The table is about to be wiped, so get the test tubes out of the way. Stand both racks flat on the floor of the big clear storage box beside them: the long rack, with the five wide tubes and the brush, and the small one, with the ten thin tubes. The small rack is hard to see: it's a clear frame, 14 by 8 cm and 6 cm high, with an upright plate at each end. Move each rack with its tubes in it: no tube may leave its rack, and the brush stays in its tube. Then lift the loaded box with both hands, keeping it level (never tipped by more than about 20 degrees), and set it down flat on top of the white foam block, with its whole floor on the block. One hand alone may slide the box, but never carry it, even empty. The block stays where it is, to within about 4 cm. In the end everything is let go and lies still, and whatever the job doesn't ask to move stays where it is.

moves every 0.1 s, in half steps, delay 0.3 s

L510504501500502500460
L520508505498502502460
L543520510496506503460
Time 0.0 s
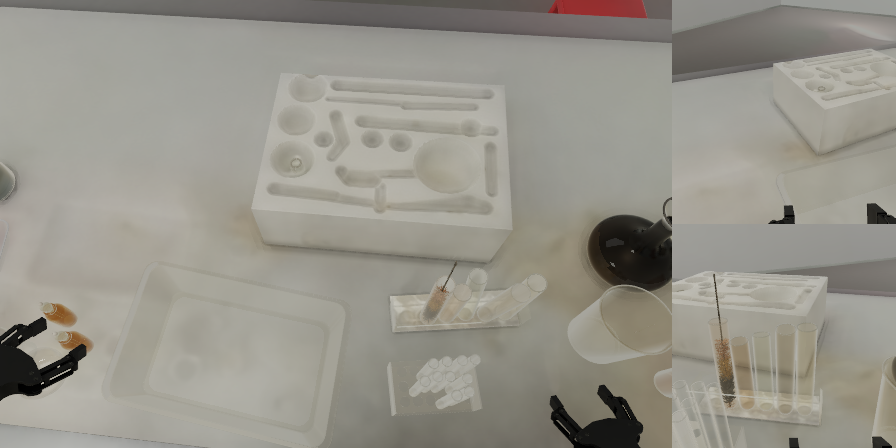C564 R585681271482555582598501520066e566626162 L407655285539559571588499452066e411634203

L561528514493510505474
L584538519491514507486
L598544523489514509500
L606546524489514509500e538522517
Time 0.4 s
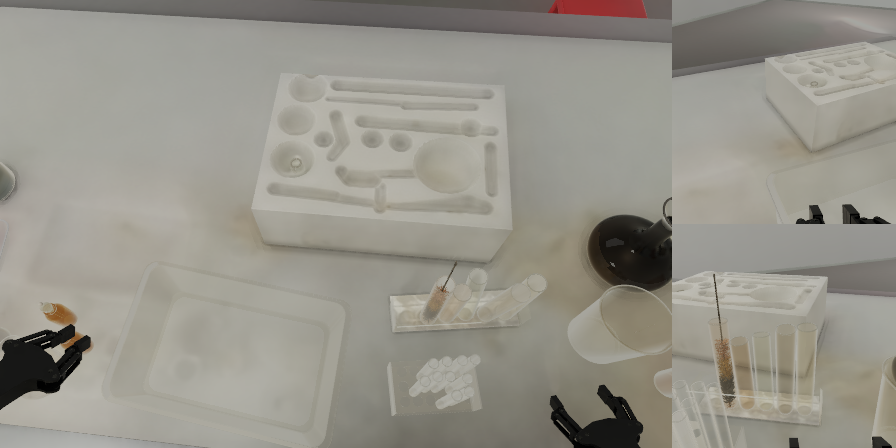C564 R585681271482555582598501520066e566626162 L413658286540562567586499449017e414636204

L608544524491516511500e536520517
L608544522489514511500
L608542522489512511500
L613538519491512511500
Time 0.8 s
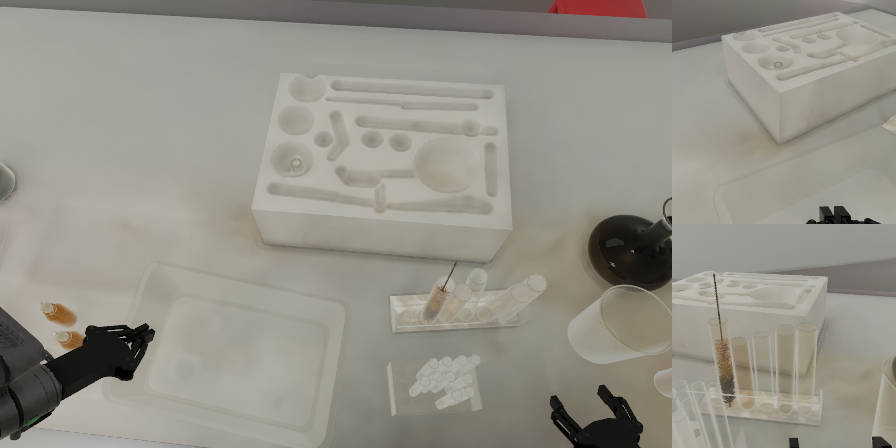C564 R585681271482555582598501520066e566626162 L434667290543570557580500440005e421641208

L615536517489512509500e526510534
L615534513489510509500e519506537
L605532512492510513500
L595522510493508509500
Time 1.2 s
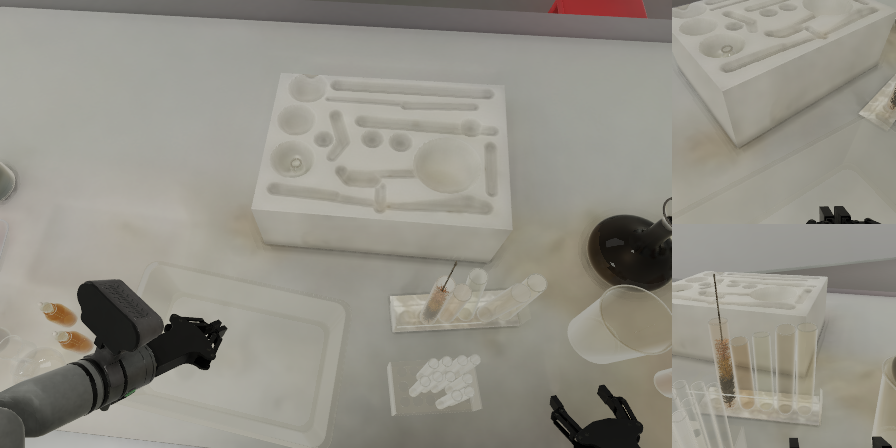C564 R585681271482555582598501520066e566626162 L458677294542578546574500433005e431645216

L582518506493506507500e520500545
L556512503495502505500e496496532
L530504504
L510502503
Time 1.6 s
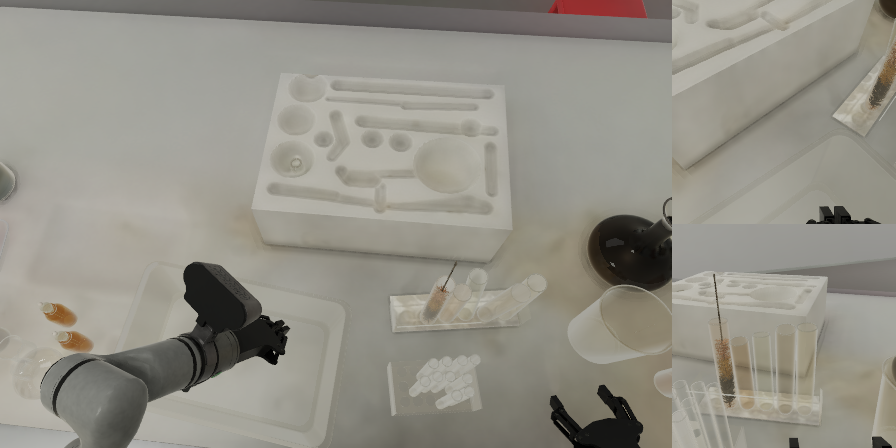C564 R585681271482555582598501520066e566626162 L479683295539584537570499429005e437646224

L504500501e493498507
Le491498507
hold
hold
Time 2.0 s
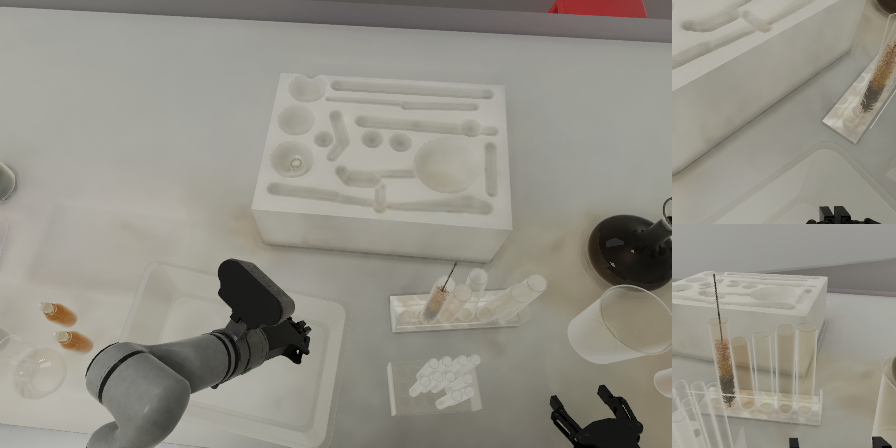C564 R585681271482555582598501520066e566626162 L485684295537586536570500428005e437646227

hold
L505506505
L507512505500502500500
L515524508e478494511
L523534513e474494513
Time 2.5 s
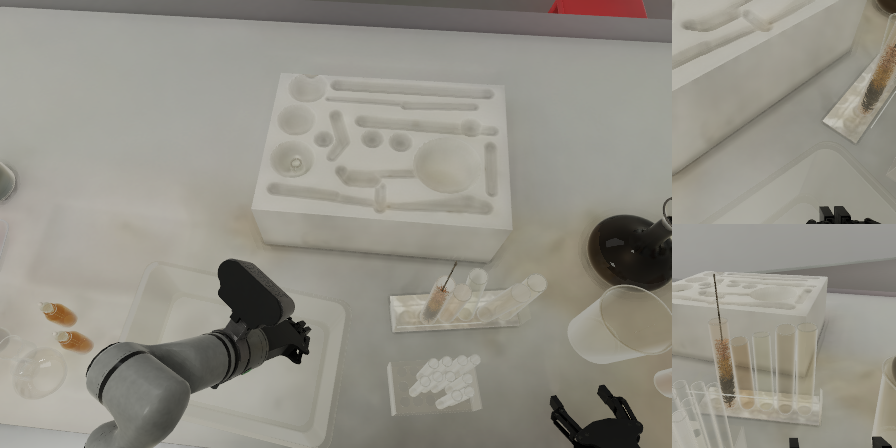C564 R585681271482555582598501520066e566626162 L485685295537586536570500428005e436645228

L522544519
L525548521500500502500
L533534522e496494530
L537520527e488490543
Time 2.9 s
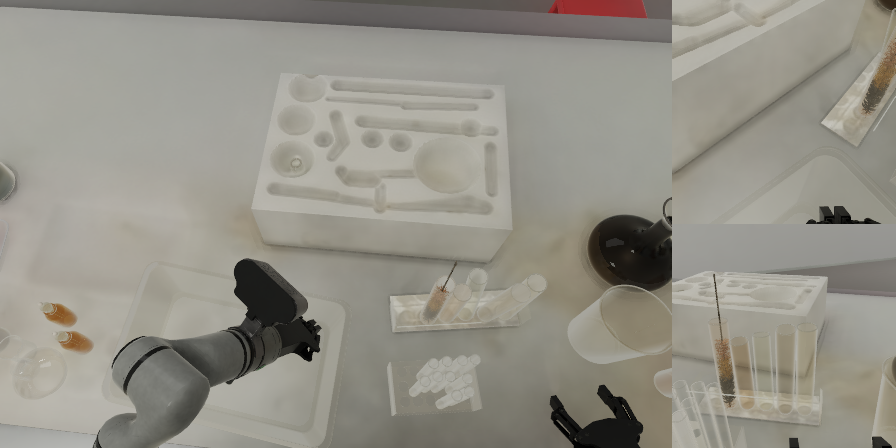C564 R585681271482555582598501520066e566626162 L489691298538586535569500428005e433645229

L528508534
L526502534
L528498536
L528498536e493478558
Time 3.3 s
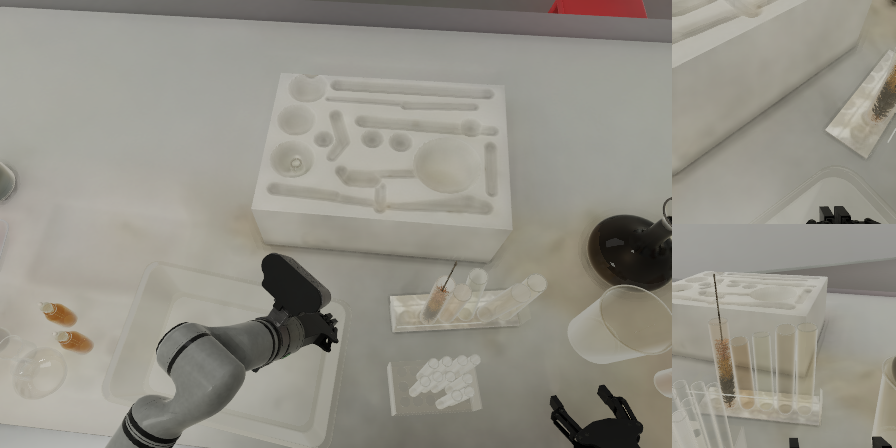C564 R585681271482555582598501520066e566626162 L495697303537586535569499428005e433644234

L527498538e486472561
L519496543
L521496541
L525496538
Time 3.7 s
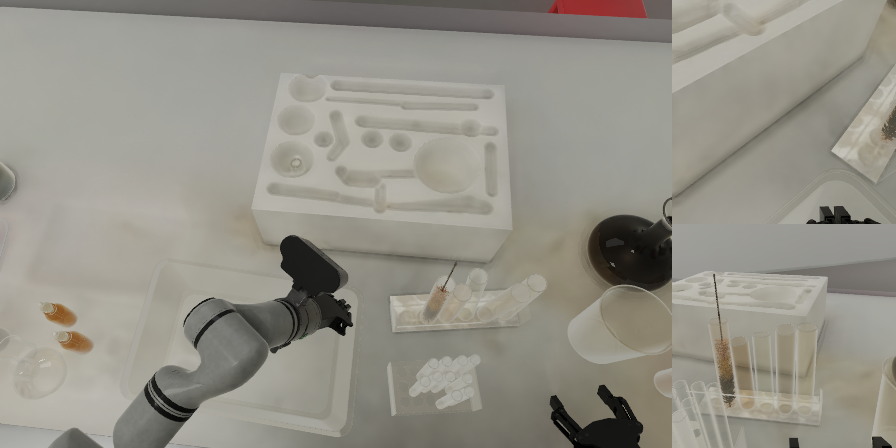C564 R585681271482555582598501520066e566626162 L500698308538586535570499428005e435642242

L528496536e504472549
L528496536e502468551
L514496532
L510496519
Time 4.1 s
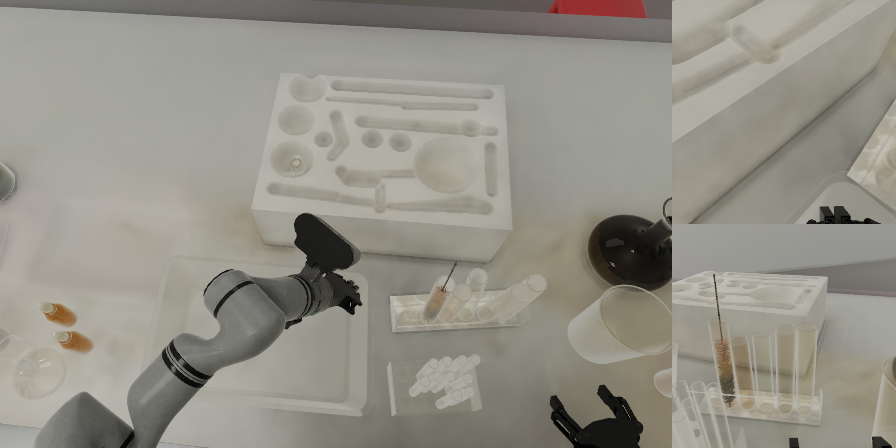C564 R585681271482555582598501520066e566626162 L504698317537586535569500428005e437638250

L505498509
L503498504e495492509
Le495492509
hold
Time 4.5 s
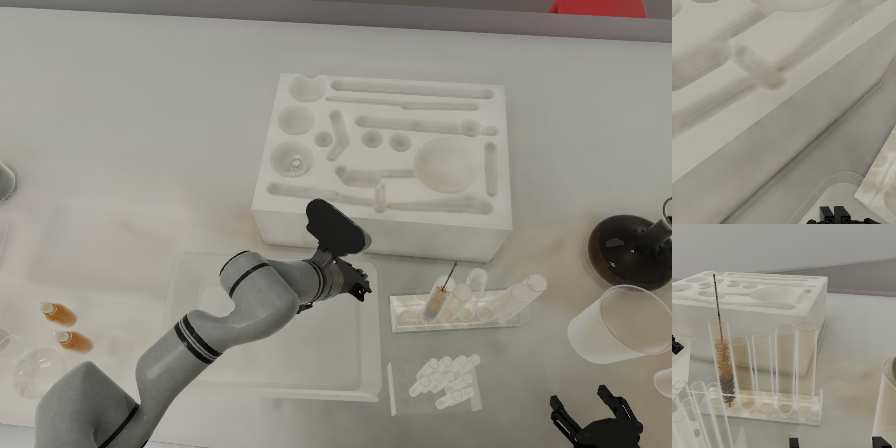C564 R585681271482555582598501520066e566626162 L508697322537586535569500427005e438633258

hold
hold
hold
R500500502500500500460 L495492495
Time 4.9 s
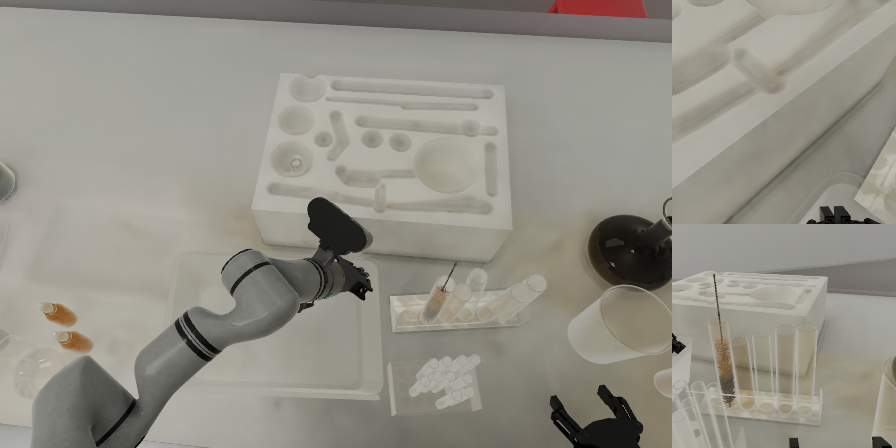C564 R585681271482555582598501520066e566626162 L509697323537586535569500427005e437632259

R499502504498500500460 L489484491
R499504508496502499464 L475464479
R497506510494502497483 L464448469
R498508516492502497493e528496502 L454446468e450488498
R497510520490502499500e535498507 L448452467500496502500e450488494
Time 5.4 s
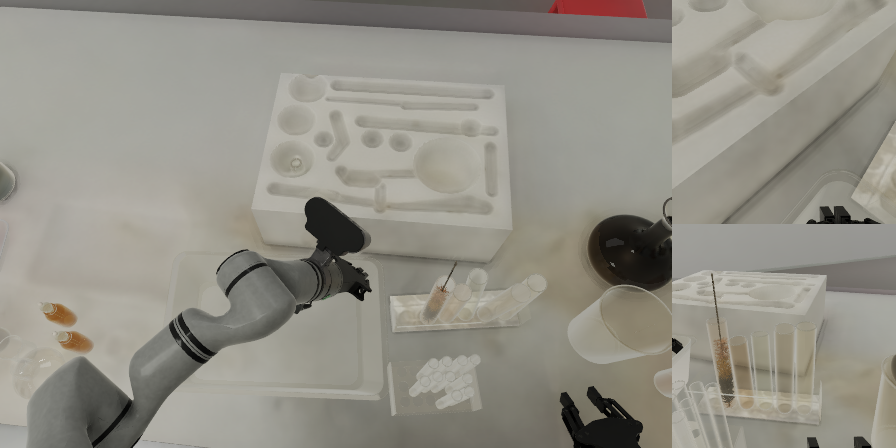C564 R585682271483556581598501520029e567626162 L507694321538586535569500427005e435632258

R499512522487500494500 L425460468500488500500
R497514526485500494500 L407466468499480496500
R494516531485502494500 L389482468499472494500
R494518533483504494500 L387492469499470494500
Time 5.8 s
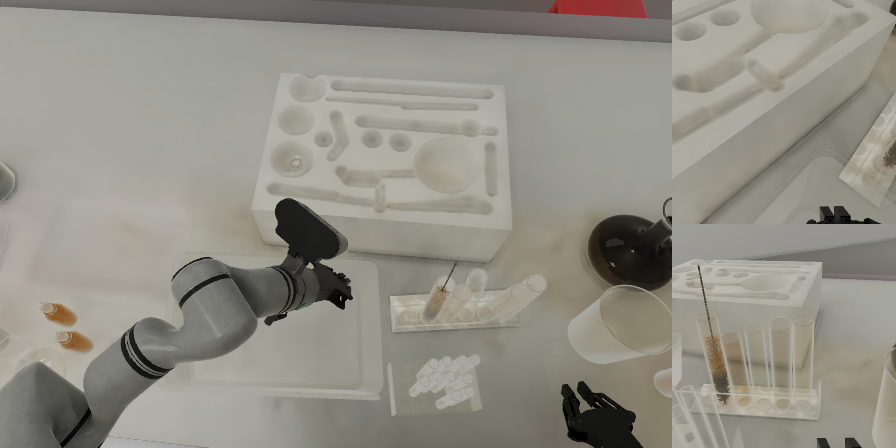C564 R584684274485562577599503516017e571627163 L499682314538585536570499429005e426631256

R491516537480502495500 L385502471499468494500
R493516541480502495500e541534574 L388506474499468492500e461512392
R495516542481504493500 L390510474497466490500e472508388
R493516537481502493500 L394512474498464488500
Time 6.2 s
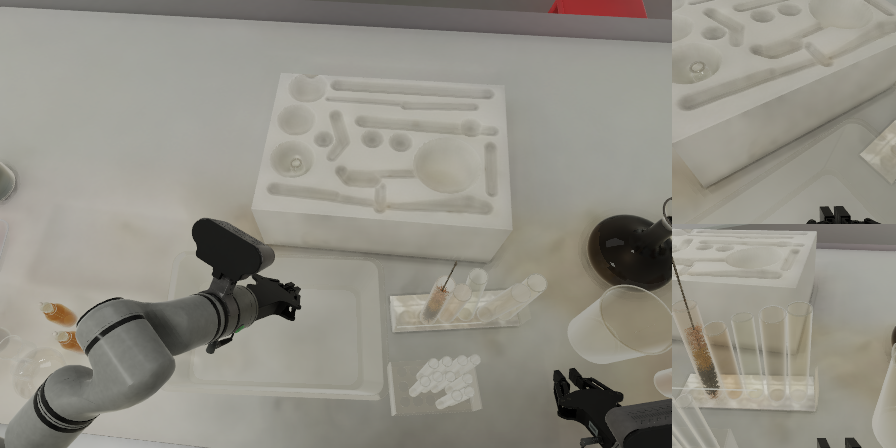C564 R584688280490572569599503512017e576633172 L478678309534583544582495444005e413632241

R491512535484502496500 L394512474499466490500
R494512531486502496500 L394512474499466490500
R494512528488502496500e528502562 L396510475499468490500
R493510523488502498500e527498556 L397508473497468490500
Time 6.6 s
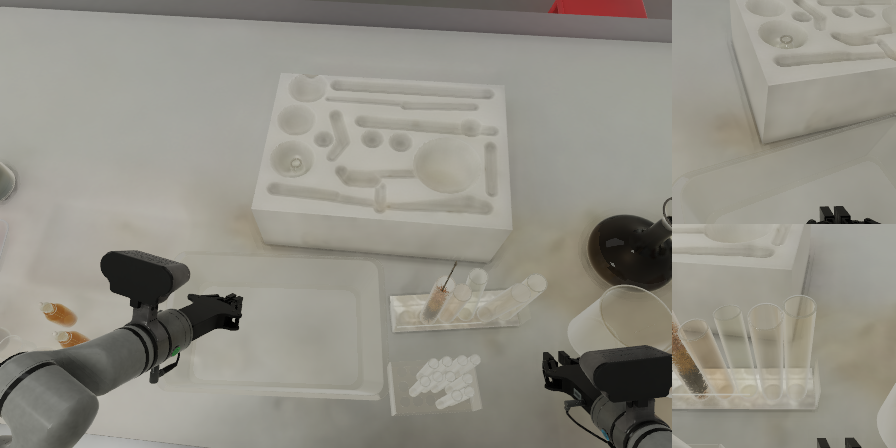C564 R583692287494582557600501508017e583639188 L455678305529581552593488465005e407633220

R502506518490500497500 L413506475497472490500e512488439
R500504516494500497500 L428504479499478492500e516494454
R501502510 L458502484499484494500
R499502506496500499500 L473500490499490496500
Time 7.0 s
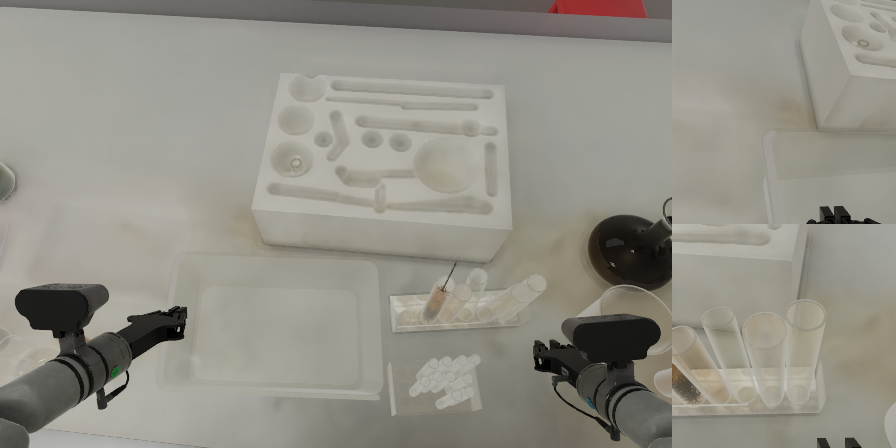C564 R581695291496587550600501506017e587640200 L434680300522579558597481487005e405629202

L491500495
R501498504 L494500497
hold
hold
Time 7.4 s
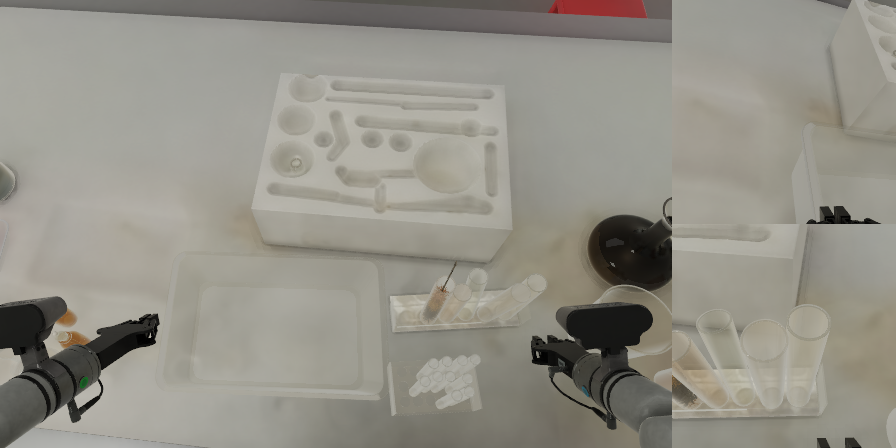C564 R581695293497588547600500505017e588640205 L425680298520578559597478497005e407628197

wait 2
R499510506
R500520512
R496542528
R497560542
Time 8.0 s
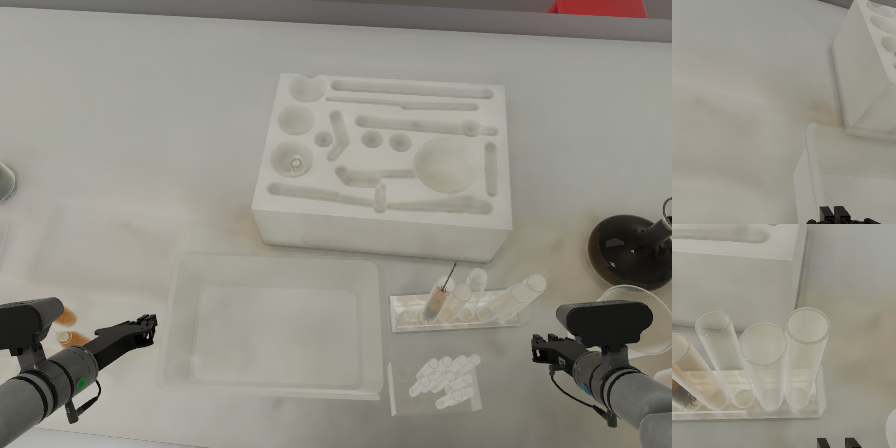C564 R582696294497588547600500505017e588640206 L425680298520578559597477497005e407628196

R494562544502500500500
R494556544
R492540531e507496525
R493522523e516492520
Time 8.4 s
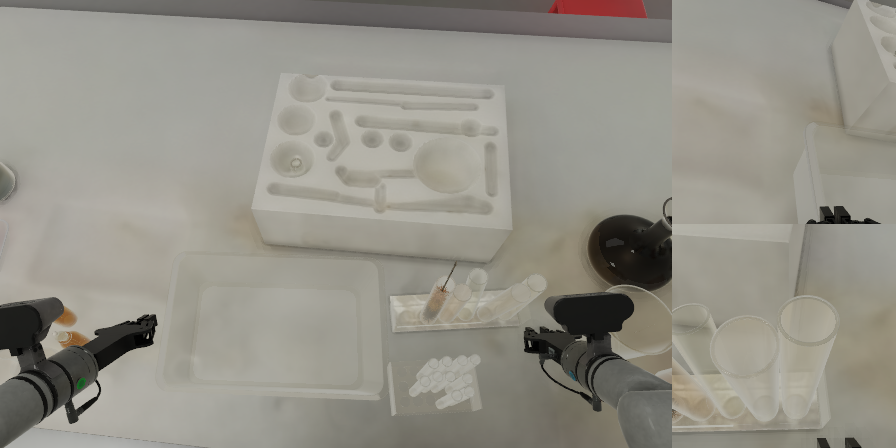C564 R582704298498589546600500505017e586641208 L425680298520578559597477497005e407628196

R502512518
R500512514
R497506508
R496502503
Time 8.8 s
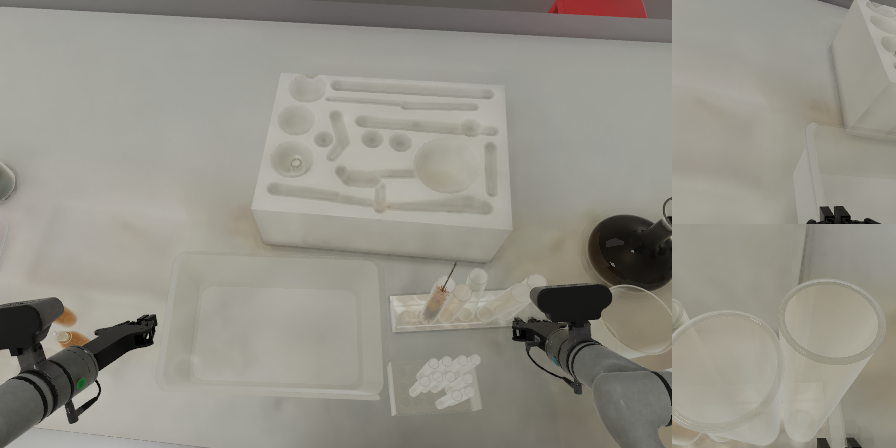C564 R582713305498588547600500505017e586641213 L425680298520578559597477497005e407628196

R494500501
R496502501
R496502499
R496502499
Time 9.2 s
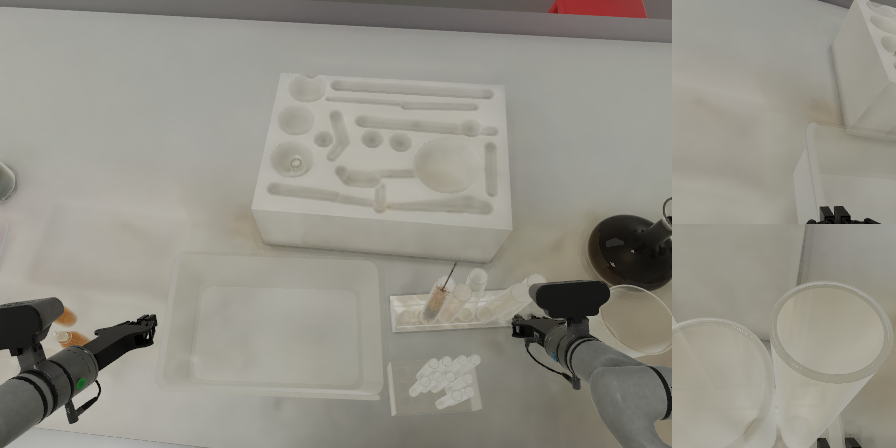C564 R582714307498588547600500505017e586641214 L425680298520578559597477497005e407628196

R496502499
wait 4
R500500498500502500483
R500500498500502500483
R504498501500500500493
R504498501
R504498501
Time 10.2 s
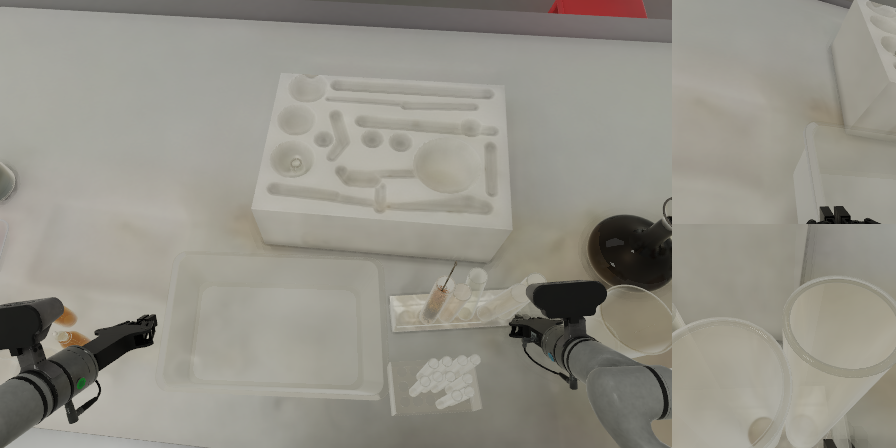C564 R581714307498588547600500505007e586641214 L425680298520578559597477497005e407628196

R504498502
R504494502
R502490502
R499478504
R497466506
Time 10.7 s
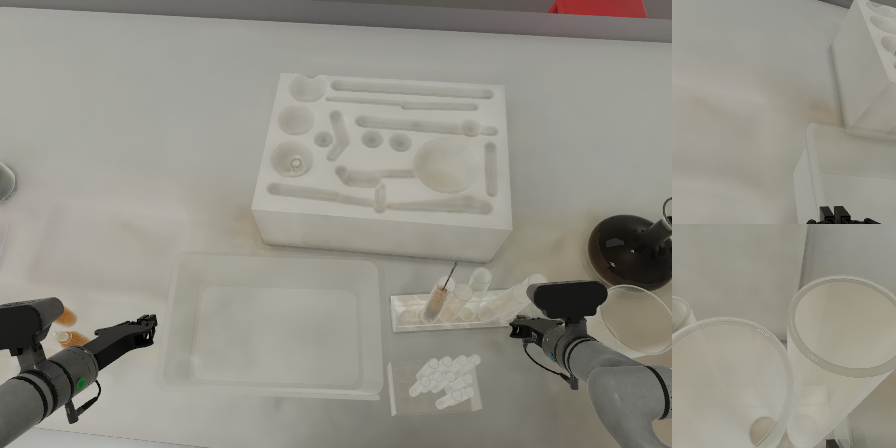C564 R581714306498588547600500505003e586641214 L425680298520578559597477497005e407628196

R497462508
R495464507
R495472505
R495480505e516492504
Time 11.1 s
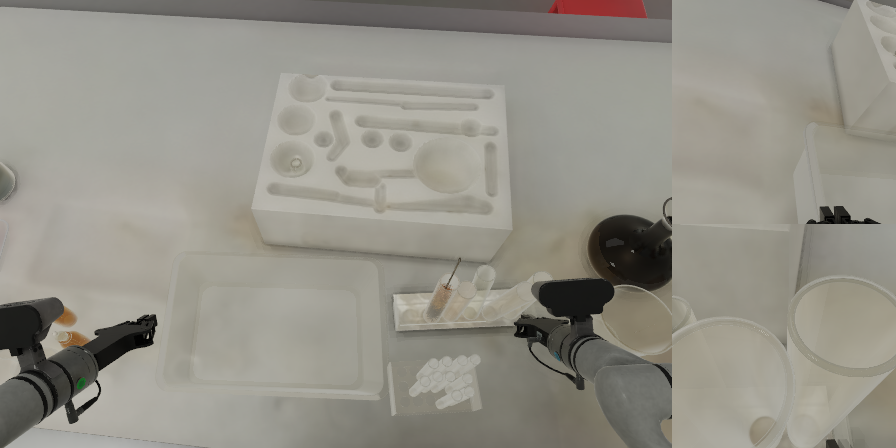C564 R582710306498589546600500504003e587640215 L425680298520578559597477497005e407628196

R495490505e514492504
R497492508
R495494507
R493494507
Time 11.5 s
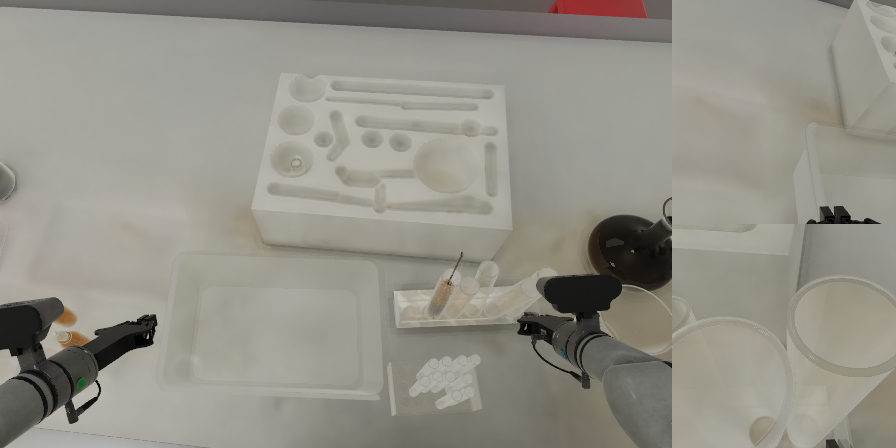C564 R582706306498589546600500504003e589639215 L425680298520578559597477497005e407628196

R493496507
R493496505
R496496503
R498498502
hold
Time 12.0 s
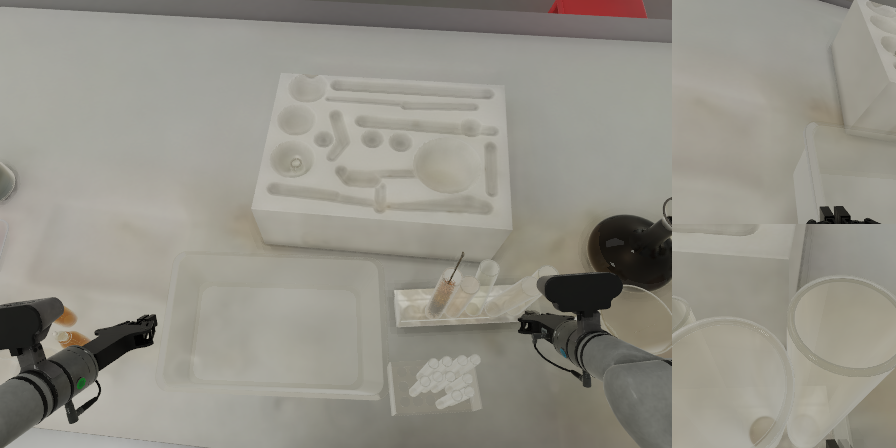C564 R582706306498588547600500504003e590639215 L425680298520578559597477497005e407628196

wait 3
R502494500
R502488498
R504474497500504500498
R507464495
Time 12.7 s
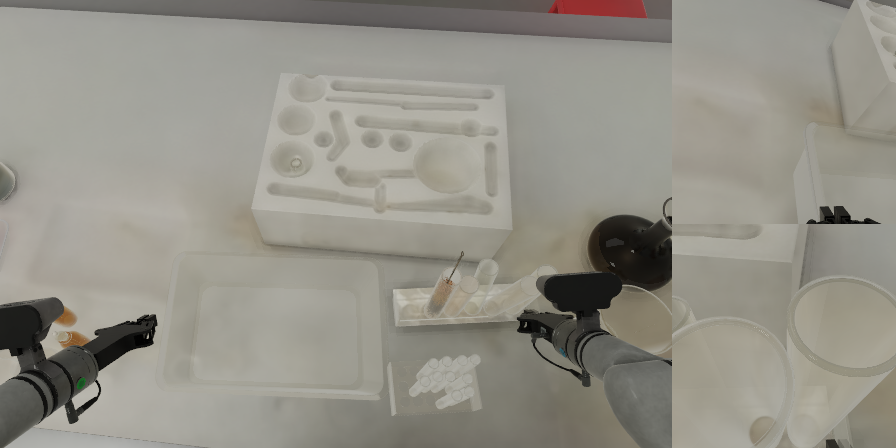C564 R581705307498588547600500505003e590639215 L425680298520578559597477497005e407628196

R507446495500506498498
R505436491500508498498
R497430494
R489432491500504500498
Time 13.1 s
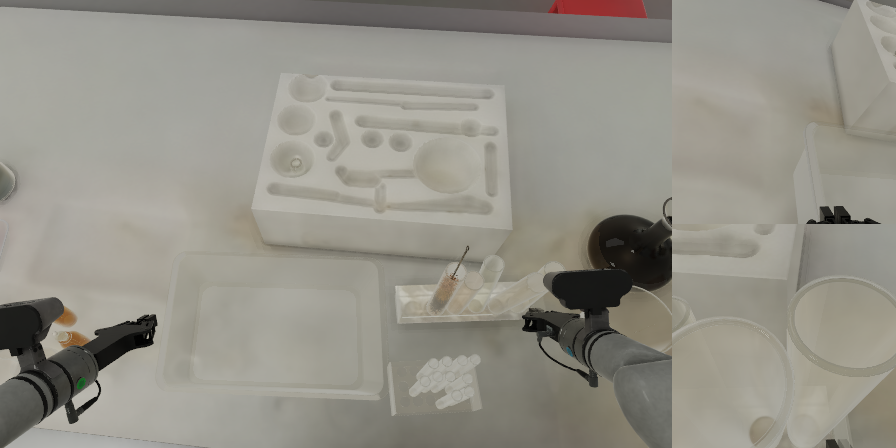C564 R582699306499588547600500502003e591638216 L425680298520578559597477497005e407628196

R475440493500506500498
R467450494
R452460498
R439466500500502500498
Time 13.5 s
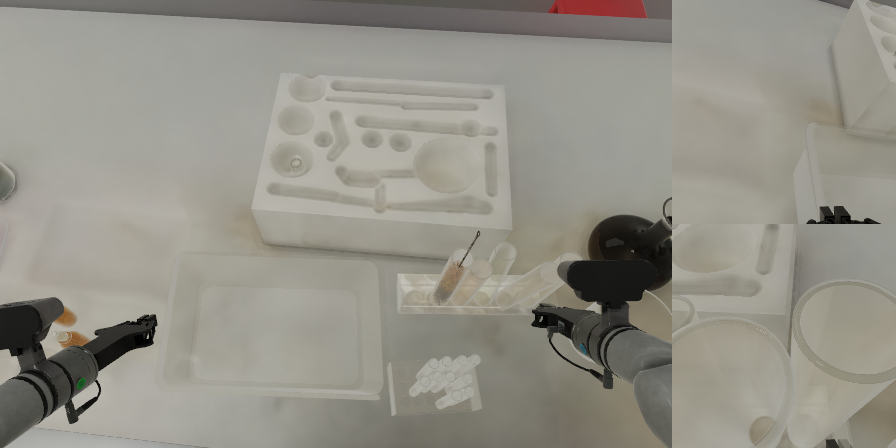C564 R580685304501588547600500498003e593636220 L425680298520578559597477497005e407628196

R421476502
R409484502
R401494503
R402498506
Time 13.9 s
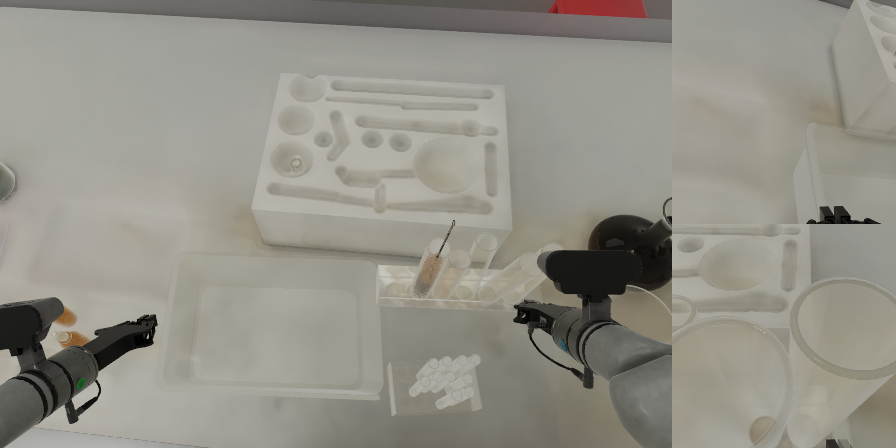C564 R570677303502588547600500495003e589636228 L425680298520578559597477497005e407628196

R403504504500498500498e462488547
R401508503e466482548
R408508508500494498498
R404508510
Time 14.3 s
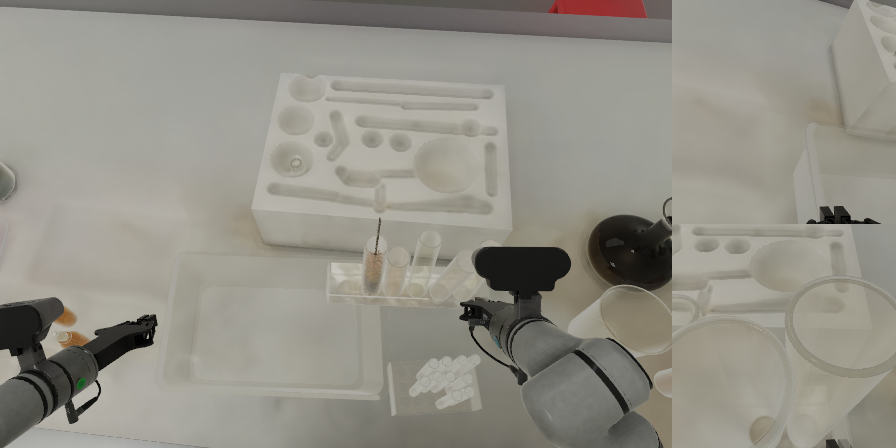C564 R550677303502588547600501495003e578637238 L425680298520578559597477497005e407628196

R400510507
R399510505e441480535
R401508503e445472537
R404506506
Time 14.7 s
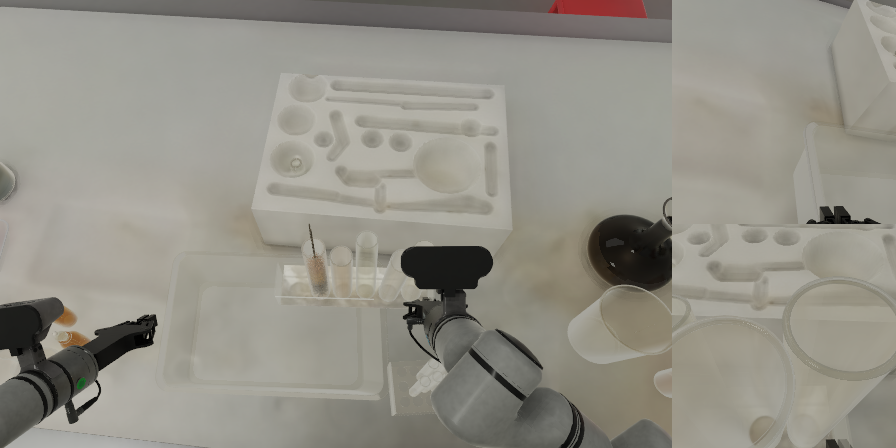C564 R531679304502589546600500497003e568634246 L425680298520578559597477497005e407628196

R413504503
R419502500
R437498502e462462531
R449496502
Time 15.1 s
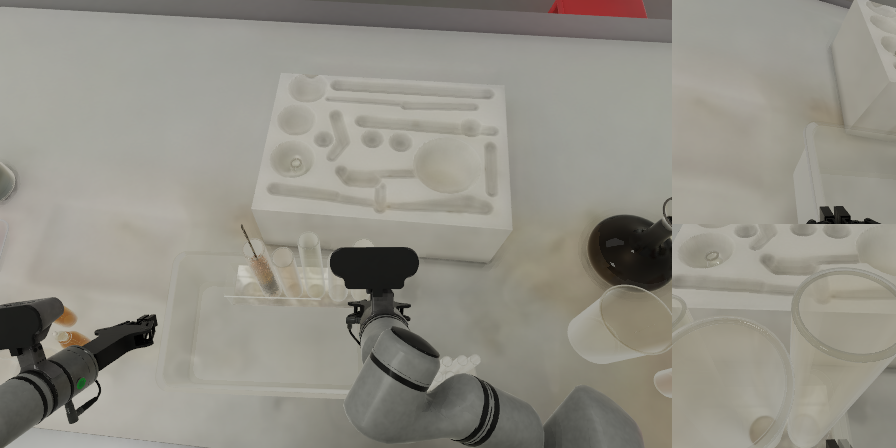C564 R514682305501589546600500497003e557630251 L425680298520578559597477497005e407628196

R473494507
R482496502
R492498503e496480516
Re500484514
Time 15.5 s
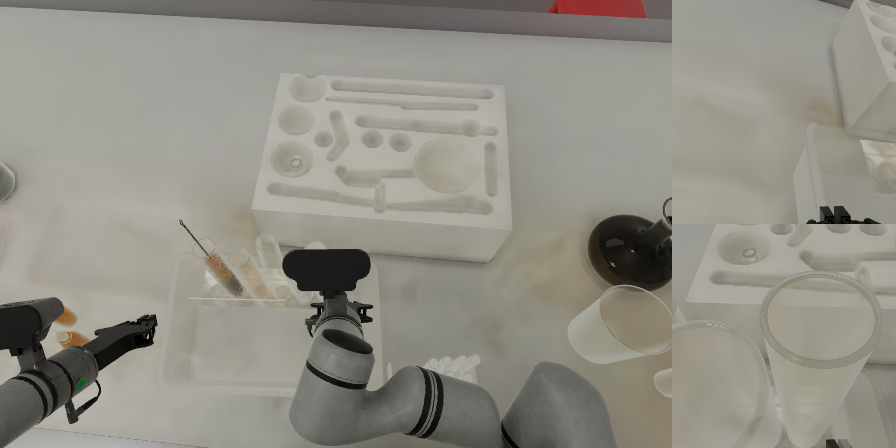C564 R499682304501589546600500498003e548624256 L425680298520578559597477497005e407628196

R505496507
R505498505
R503498504
R503498504
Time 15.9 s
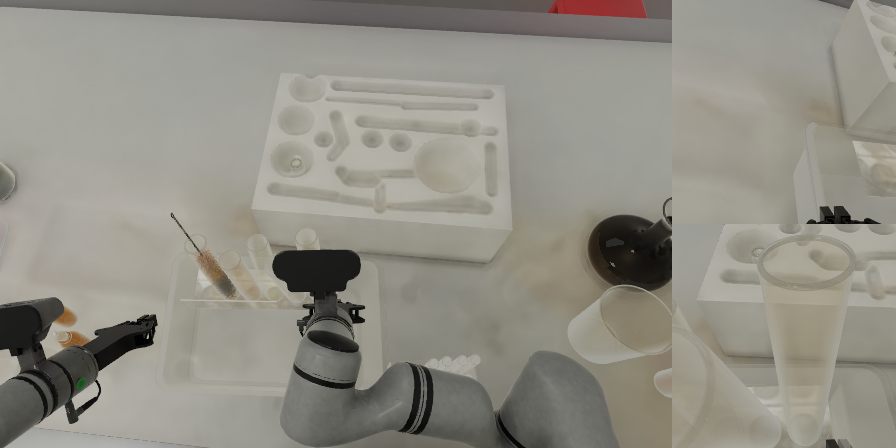C564 R497682304501589546600500498003e547622258 L425680298520578559597477497005e407628196

R503498504
hold
hold
hold
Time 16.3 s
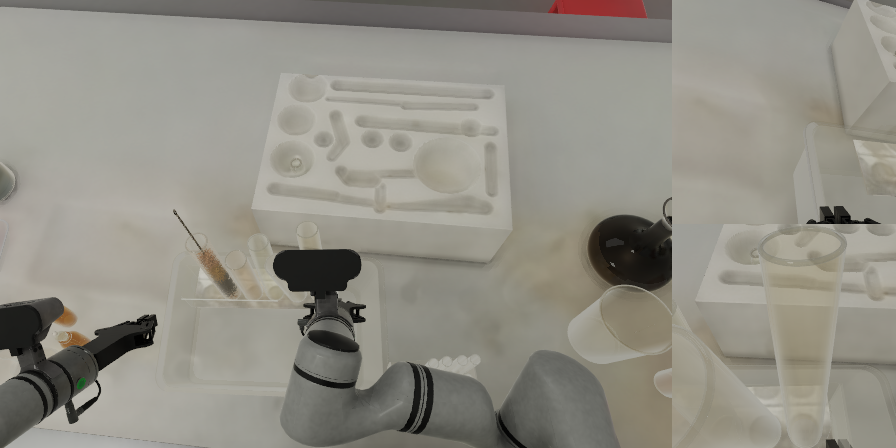C564 R497682304501589546600500498003e547621258 L425680298520578559597477497005e407628196

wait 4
R500508500
R500514500
R500534498
R498548498e509494507
R500566498500500500498e509494507
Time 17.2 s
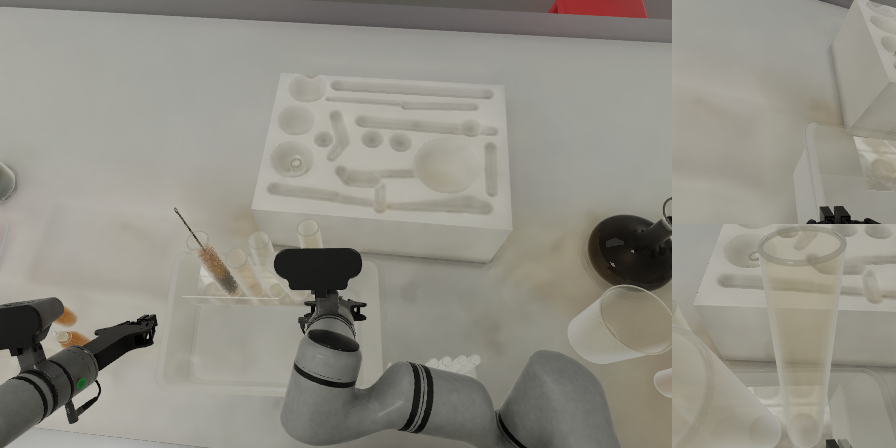C564 R498682305501588547600500497003e547621258 L425680298520578559597477497005e407628196

R501572506
R501578504
R498578500
R497566496e490500497
